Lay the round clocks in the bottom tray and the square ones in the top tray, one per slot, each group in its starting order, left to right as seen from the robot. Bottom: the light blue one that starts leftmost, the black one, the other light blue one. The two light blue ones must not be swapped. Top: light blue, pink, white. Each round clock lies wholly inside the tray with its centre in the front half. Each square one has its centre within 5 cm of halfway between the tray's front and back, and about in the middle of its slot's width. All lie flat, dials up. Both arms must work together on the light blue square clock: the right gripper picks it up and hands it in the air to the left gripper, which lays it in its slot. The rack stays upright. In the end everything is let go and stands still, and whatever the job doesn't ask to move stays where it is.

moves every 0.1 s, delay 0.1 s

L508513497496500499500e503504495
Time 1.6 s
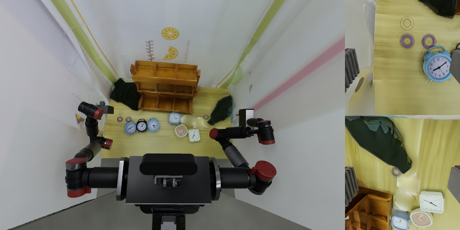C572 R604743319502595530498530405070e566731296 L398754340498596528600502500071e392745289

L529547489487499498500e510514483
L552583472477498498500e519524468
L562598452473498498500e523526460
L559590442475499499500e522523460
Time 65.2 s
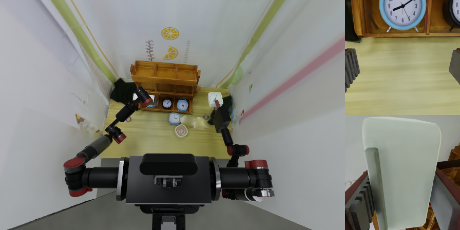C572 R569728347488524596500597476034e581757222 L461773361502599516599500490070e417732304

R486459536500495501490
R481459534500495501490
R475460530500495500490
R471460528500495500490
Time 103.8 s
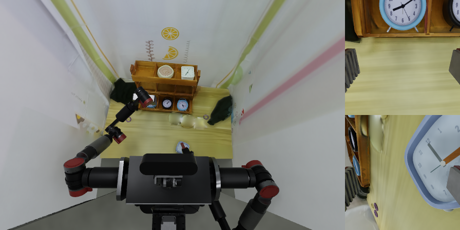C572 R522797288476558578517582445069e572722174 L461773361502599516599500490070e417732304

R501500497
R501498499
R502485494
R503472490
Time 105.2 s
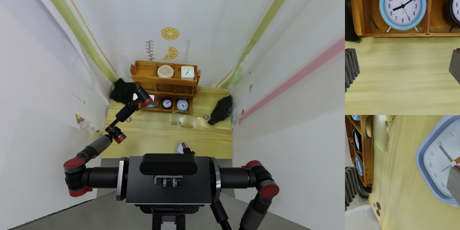C572 R524792288477559577517581444069e573720172 L461773361502599516599500490070e417732304

R498504508501501501500
R498505511
R498505514
R498505513
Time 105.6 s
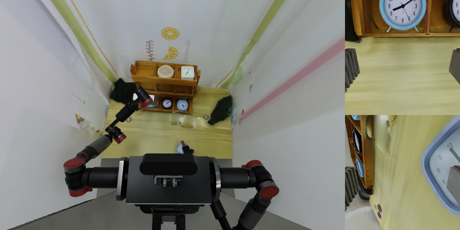C572 R522794292477558578516581444069e573725175 L461773361502599516599500490070e417732304

R499503508
R500504503
R500507500
R500507498
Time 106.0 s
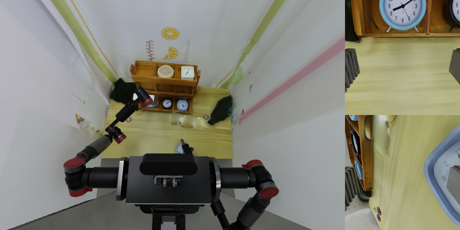C572 R522797294477558578516581444069e573728177 L461773361502599516599500490070e417732304

R500506497
R502503492
R503502487
R503502485
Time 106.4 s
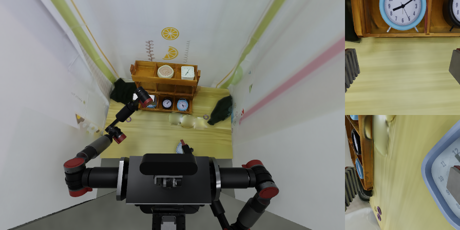C572 R522797293476557579516582445069e572727177 L461773361502599516599500490070e417732304

R504502485
R504502485
R503501485
R503501486
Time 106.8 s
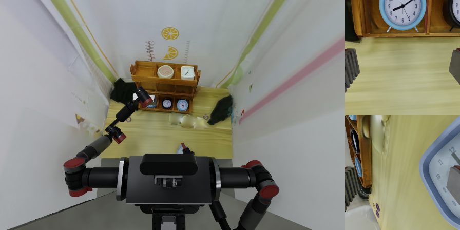C572 R523797287476557579516582446069e572721173 L461773361502599516599500490070e417732304

R504502485
R503502489
R501502494
R501502496
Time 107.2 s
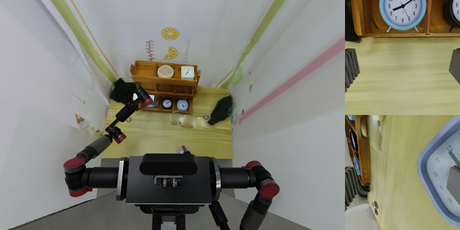C572 R524797283476557579515582446069e571716170 L461773361502599516599500490070e417732304

R501494497
R501486498
R504482486
R507480475
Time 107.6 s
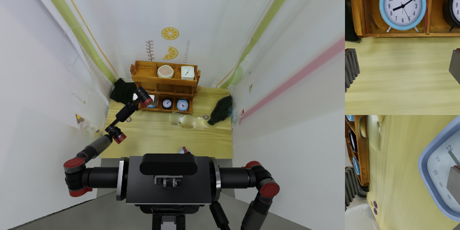C572 R525794280477558578516581444069e571711168 L461773361502599516599500490070e417732304

R510478464
R513476458
R507487474
R502497493
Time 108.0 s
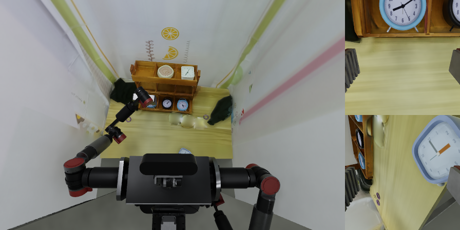C572 R529785266477558578516581444069e571693163 L461773361502599516599500490070e417732304

hold
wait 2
R498501499e500501500
R491503498502498502500e501506500
R482506496504497505500e503513501
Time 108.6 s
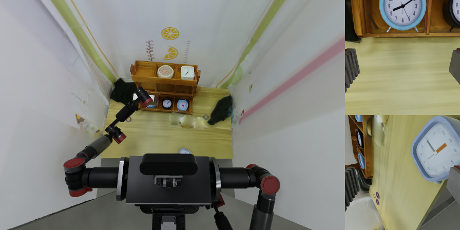C572 R529785265476558578516582444069e571692163 L461773361502599516599500490070e417732304

R476508494505496506500e504519502
R475510493506496508500e505523504
R474511491508496509500e506528505
R477513491509496508500e507532508
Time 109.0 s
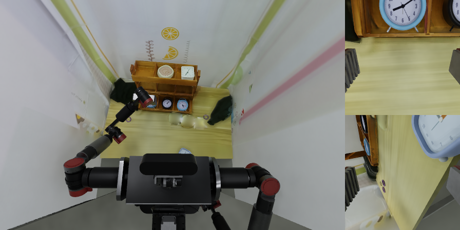C572 R519789262466548581510587452069e573700164 L461773361502599516599500490070e417732304

R483514492510498507500e508534510
R490517492510499507500e508536512
R499516494510500506500e508534514
R507517496510502504500e508533516
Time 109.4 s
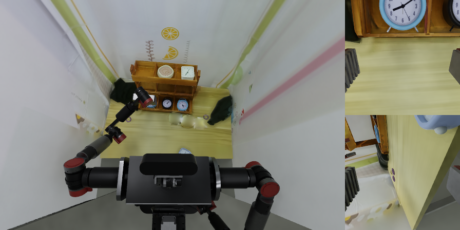C572 R512795259460532586501594466069e576714168 L461773361502599516599500490070e417732304

R515519498510504502500e508533518
R522519501509504500500e508531519
R526517502508504499500e508528518
R527516503508505497500e507525518
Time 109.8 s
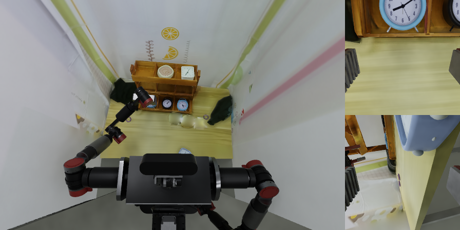C572 R519803258464519591498598479069e579728176 L461773361502599516599500490070e417732304

R527513504507505497500e506522518
R524510504506504497500e505517514
R519507503505503497500e503513511
R510504502502502498500e502507506
